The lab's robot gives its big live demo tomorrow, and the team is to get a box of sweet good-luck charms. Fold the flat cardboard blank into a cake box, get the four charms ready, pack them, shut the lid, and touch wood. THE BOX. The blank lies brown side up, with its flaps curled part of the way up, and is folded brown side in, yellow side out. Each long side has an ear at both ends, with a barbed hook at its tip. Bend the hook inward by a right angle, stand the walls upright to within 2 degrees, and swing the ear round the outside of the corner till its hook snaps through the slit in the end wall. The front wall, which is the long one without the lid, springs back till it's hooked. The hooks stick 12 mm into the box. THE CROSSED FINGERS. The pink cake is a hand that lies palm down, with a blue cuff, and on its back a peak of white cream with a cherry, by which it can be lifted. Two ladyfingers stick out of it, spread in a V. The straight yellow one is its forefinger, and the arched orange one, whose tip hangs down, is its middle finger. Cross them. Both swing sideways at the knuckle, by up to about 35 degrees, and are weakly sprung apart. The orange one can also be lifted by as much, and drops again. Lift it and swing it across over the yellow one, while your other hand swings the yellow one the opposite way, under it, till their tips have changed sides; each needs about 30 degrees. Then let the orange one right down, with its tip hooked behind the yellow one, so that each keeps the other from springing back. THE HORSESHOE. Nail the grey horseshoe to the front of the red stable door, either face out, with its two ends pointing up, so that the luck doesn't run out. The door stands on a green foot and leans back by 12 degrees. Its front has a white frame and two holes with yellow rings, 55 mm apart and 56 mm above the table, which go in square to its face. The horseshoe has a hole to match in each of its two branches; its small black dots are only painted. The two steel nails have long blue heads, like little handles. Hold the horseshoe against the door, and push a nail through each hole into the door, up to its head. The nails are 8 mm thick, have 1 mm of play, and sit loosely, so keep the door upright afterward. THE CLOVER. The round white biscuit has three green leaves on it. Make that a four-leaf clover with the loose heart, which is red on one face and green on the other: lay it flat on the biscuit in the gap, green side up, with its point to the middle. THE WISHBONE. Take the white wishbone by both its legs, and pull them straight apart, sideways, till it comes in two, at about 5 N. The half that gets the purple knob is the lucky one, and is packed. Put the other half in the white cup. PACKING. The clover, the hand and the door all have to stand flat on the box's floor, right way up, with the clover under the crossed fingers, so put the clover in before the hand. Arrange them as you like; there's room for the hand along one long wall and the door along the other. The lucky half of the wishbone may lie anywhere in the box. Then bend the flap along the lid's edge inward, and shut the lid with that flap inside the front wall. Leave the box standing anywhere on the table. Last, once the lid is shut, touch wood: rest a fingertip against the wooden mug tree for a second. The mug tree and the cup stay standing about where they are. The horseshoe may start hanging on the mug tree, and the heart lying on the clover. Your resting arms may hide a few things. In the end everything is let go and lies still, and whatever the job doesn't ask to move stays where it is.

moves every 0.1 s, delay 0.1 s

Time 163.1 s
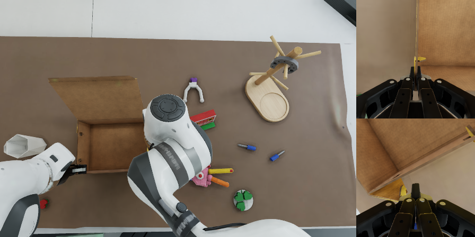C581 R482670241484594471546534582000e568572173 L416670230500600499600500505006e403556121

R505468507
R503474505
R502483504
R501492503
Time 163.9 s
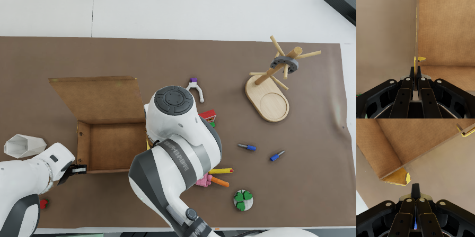C581 R484661242483594470546534582000e570571172 L416670230500600499600500505006e403556121

R498502504
R498502504
R498502504
R498502504
R498502504
R498503504
R498503504
R499503503
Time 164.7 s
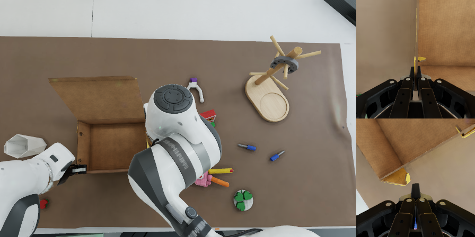C581 R484661243483594470546534582000e569571172 L416670230500600499600500505006e403556121

R499502502
hold
hold
hold
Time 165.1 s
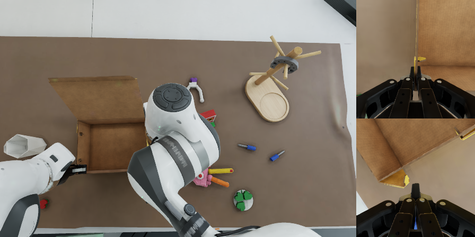C581 R484661243483594470546535582000e569572173 L416670230500600499600500505006e403556121

R498500498502506498540
R496499494503514496540
R494499491505521493540
R493498488506524492540
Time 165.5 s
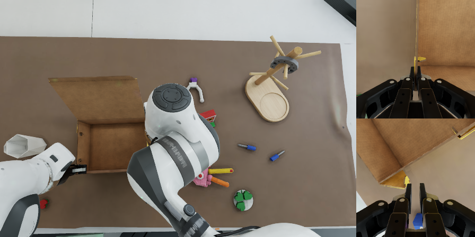C581 R483661244483594471552534579020e569571173 L416670230500600499600500505006e403556121

R495498484507525492540
R498496482507526492534
R501496482507527492522
R502495483508527492508
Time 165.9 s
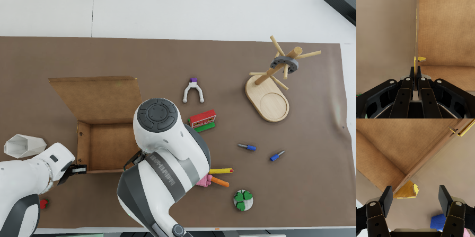C581 R479661241485597478571525565069e568570169 L416670230500600499600500505006e403556121

R503496483508527492500
R502496484508526492500
R502497484507526493500
R501497485507526493500
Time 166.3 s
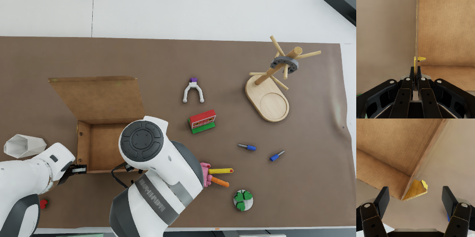C581 R477660237490599487588515546074e567568165 L416670230500600499600500505006e403556121

R501497485507527493500
R501497485508527493500
R501496485508525494500
R501496486507524494500
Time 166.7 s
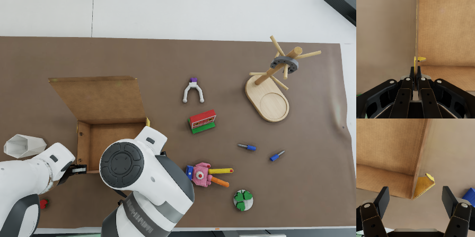C581 R475660234496600494597505522074e566567162 L416670230500600499600500505006e403556121

R504496489506517496500
R506497491504512498500
R508505494503507499500
R509512495502504500500
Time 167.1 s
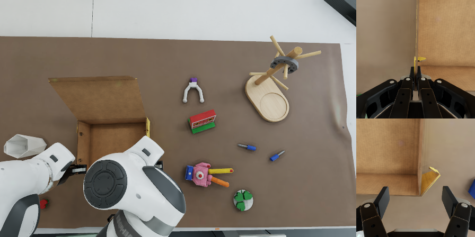C581 R474660232500600498600500507074e565567160 L416670230500600499600500505006e403556121

R509513495502503500500
R506515496503503500500
R504515497503502501500
R503515497503502501500
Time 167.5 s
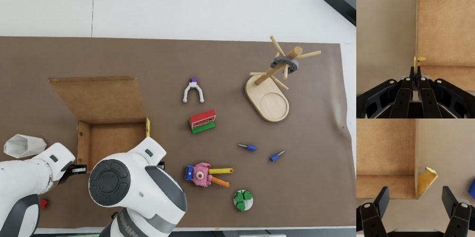C581 R475663232501600497600499506074e565567160 L416670230500600499600500505006e403556121

R502513497503502501500
R502512498503502501500
R501512498503502501500
R501512498503502501500
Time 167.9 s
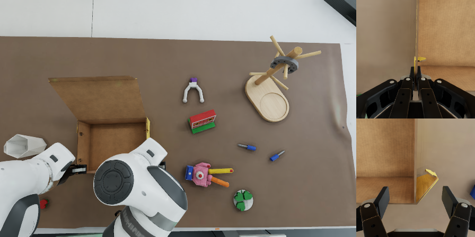C581 R476666231501600498600499506074e565567160 L416670230500600499600500505006e403556121

R501513498503502501500
R501512498503502501500
R501509498503502501500
R501506498503502501500
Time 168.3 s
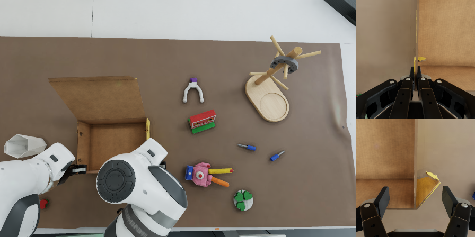C581 R476669231501600498600499506074e564567161 L416670230500600499600500505006e403556121

R501504498503502501500
R501503498503502501500
R502502498
R503500498
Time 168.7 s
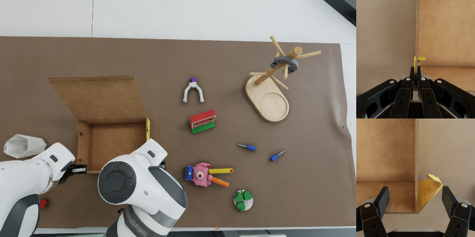C581 R475671231500600499600500505074e564568161 L416670230500600499600500505006e403556121

R503497498
R503495499
R503495499
R503495499
R503495499
R503495499
R503496498
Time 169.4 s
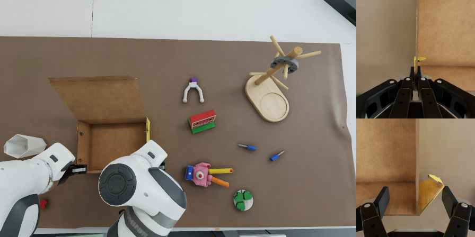C581 R475671231500600500600500504074e564567160 L416670230500600499600500505006e403556121

R503497498
R502498498
R502499499
hold
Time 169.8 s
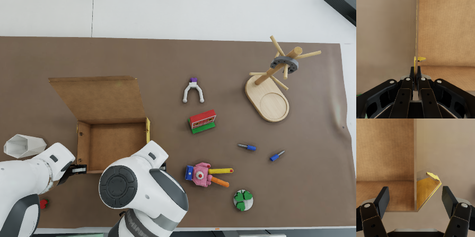C581 R476670231500600500600500504074e565567160 L416670230500600499600500505006e403556121

R501501500500500500460
R501501500500500500460
R500501500500500500460
R500500500500500500460
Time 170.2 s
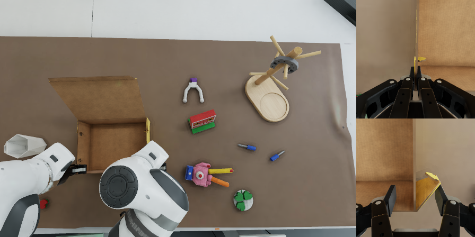C581 R476670231500600500600500504049e565567160 L416670230500600499600500505006e403556120

R500500500500500500460
R499500499500500500467
R499500499499500500479
R500500497499500500494
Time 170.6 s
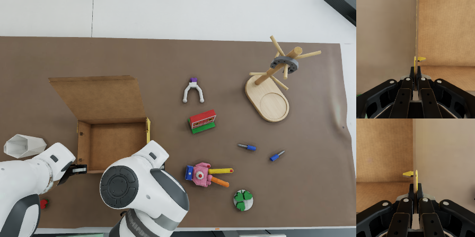C581 R476670232500600501600500504006e565567160 L416670230500600500600500505006e403556120

R500500498499500500494
R500500498499500500494
R500500498
R500500498
R500500498
R500500498
R500500498
R500500498
R500500498
R500500498
R500500498
R500500498
R500500498
R500500498
R500500498
R500500498
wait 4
R500500499499500500522
R500500499499500500522
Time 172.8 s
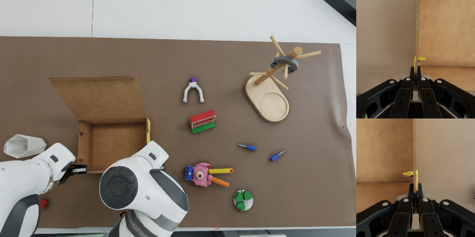C581 R476670231500600501600500504006e565567160 L416670230500600500600500505006e403556120

R500500499499500500522
R498499502500500501511
R497499503 L502500499
R497499503 L502500499
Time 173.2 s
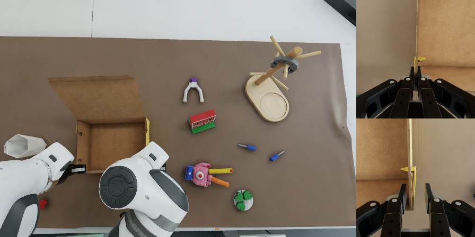C581 R476671230501600499600499504028e565567160 L415670230500600500600500506006e403556121

R497499503 L502500499
R497499503 L502500499
R497499503 L502500499
R498499504 L502500499
R498499504 L502500499
R498499504 L502500499
R498500503 L502500499
R498488503 L502500499
R498477503
R501466505
R506460505
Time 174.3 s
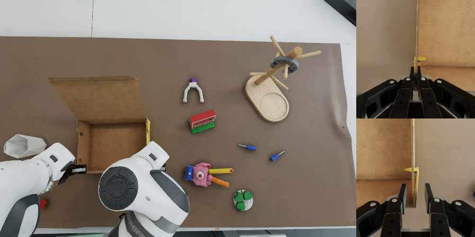C581 R476667231500600500600500503028e566566159 L416670230500600500600500505006e403556120

R516463509
R523469513
R531475518
R536479521
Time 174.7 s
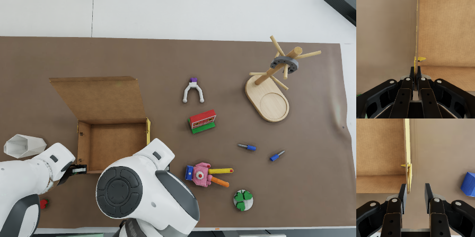C581 R480656233499600501600501502028e570563157 L416670230500600500600500505006e403556120

R529487516
R531488515
R534488515
R539486516
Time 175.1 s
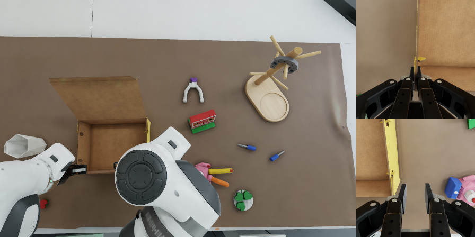C581 R489650239499600501600501502028e574562157 L416670229500600500600500505006e403556120

R532489512
R534488512499498499522
R535488512499498499522
R534489512499498499521
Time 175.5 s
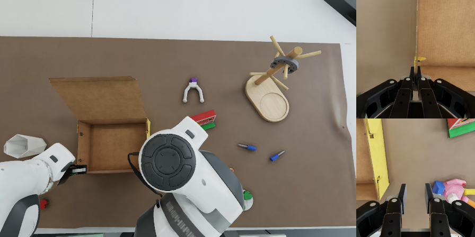C581 R498646244500600501600500503035e578560156 L416670229500600500600500505006e403556120

R538487515500499500509
R540486516
R536488513
R537488513
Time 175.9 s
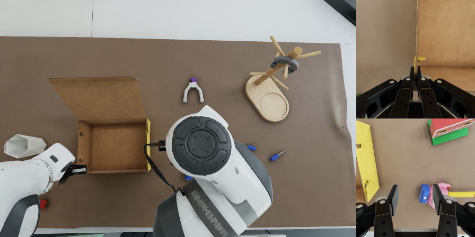C581 R508641250499600501600501502050e581559155 L416670229500600500600500505006e403556120

R538487514
R534489513
R536488515
R537486516
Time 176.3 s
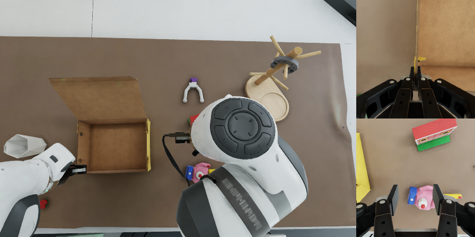C581 R518637254499600501600501502050e585558154 L416670229500600500600500505006e403556120

R535486516
R536484518
R537482520
R539481522
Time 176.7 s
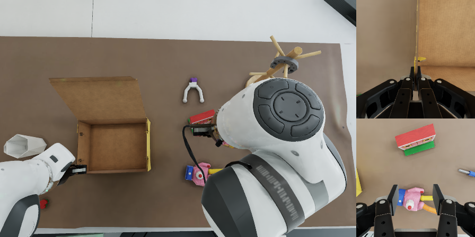C581 R529633259499600501600501502050e587557154 L416670229500600500600500505006e403556120

R528486517
R526487516
R523488514
R523488514
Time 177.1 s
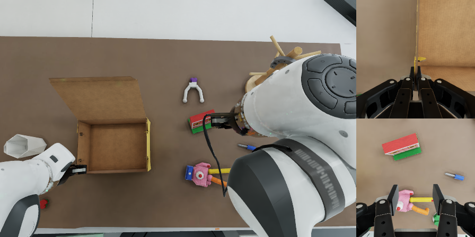C581 R538629264499600501600501502050e589557154 L416670229500600500600500505006e403556120

R518491512
R516492511
R513493510
R512494510
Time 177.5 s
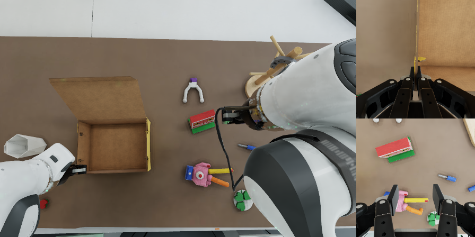C581 R544626266499600501600501503050e590557155 L416670229500600500600500505006e403556120

R511495510
R511495510
R510496510
R510496510
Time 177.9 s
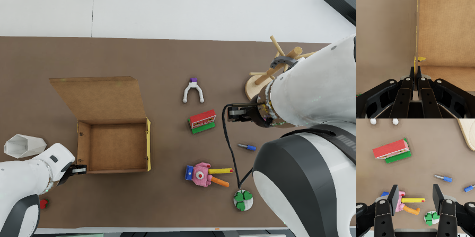C581 R547624267499600502600501503050e591557155 L416670229500600500600500505006e403556120

R510497510
R507498510
R505499509
R503500508
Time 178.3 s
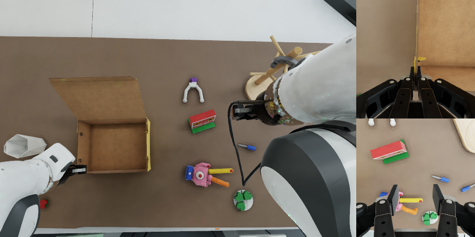C581 R549623268499600502600501503050e591557155 L416670229500600499600500505006e403556120

R502501507
R501502507
R501502507
R500502507
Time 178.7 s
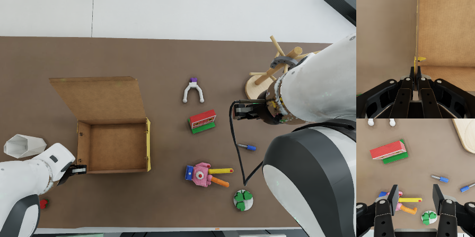C581 R549623268499600501600501503050e591557155 L416670229500600499600500505006e403556120

R500502507
R500502506
R500501505
R500501504
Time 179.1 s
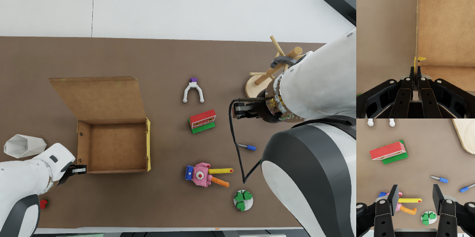C581 R549623269499600501600501503050e590557156 L416670229500600499600500505006e403556120

R500500503
R500501503
R500501503
R500501503
R500501503
R500501503
R500501503
R500501503
hold
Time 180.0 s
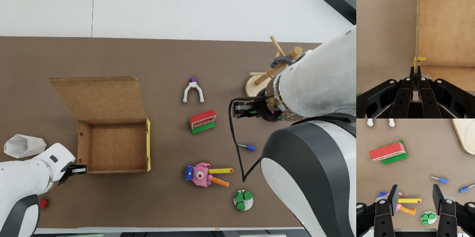C581 R549623270499600501600501504050e590558157 L416670229500600499600500505006e403556120

hold
hold
hold
hold
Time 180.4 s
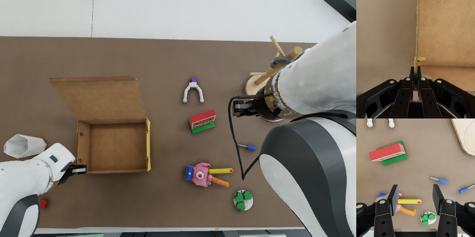C581 R549623271500600500600500504050e590558158 L416670229500600499600500505006e403556120

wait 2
L500500501500500500521
L500500501500500500521
L500500501500500500521
L500500501500500500509
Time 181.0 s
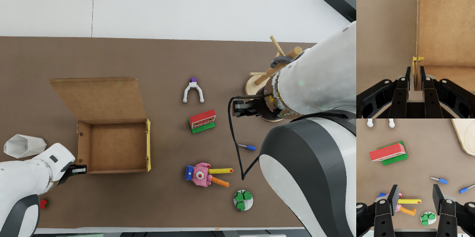C581 R549623270500600500600500504050e590558158 L415670229500600499600500505023e403556120

hold
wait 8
L500485501
L500469501
L505458497500503500500
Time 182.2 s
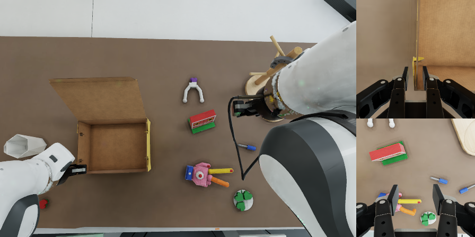C581 R549623270500600500600500504050e590558158 L416669230500600499600500505027e403556120

L510453493501505500500
L522464484501511500500
L532477476501516500500
L533489475500517500500
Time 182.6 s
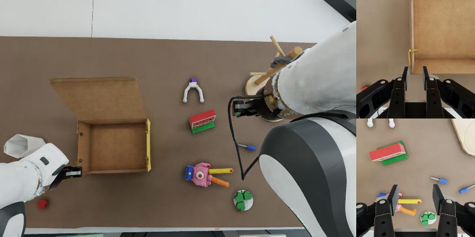C581 R549623270500600500600500504050e590558157 L419657228500600500600500501027e402557114

L537495473500518500540
L539499471500519499540
L538500471500519498540
L540500470500519498540
